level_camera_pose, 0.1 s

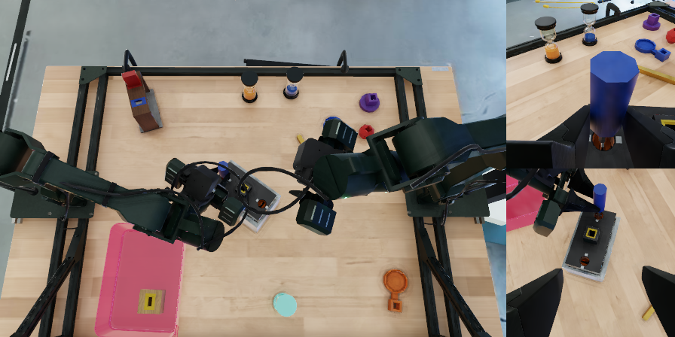R 81 617 182, -56 81 19, 32 0 95, 54. L -74 771 236, 49 49 72, 82 2 -57, 22. Camera 932, -1 95 31, 100 1 0
R520654295444581519532500595054 L481693309549549572582502443022

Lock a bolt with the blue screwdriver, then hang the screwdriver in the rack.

R520654295444581519532500595055 L481693309553549569579501439000
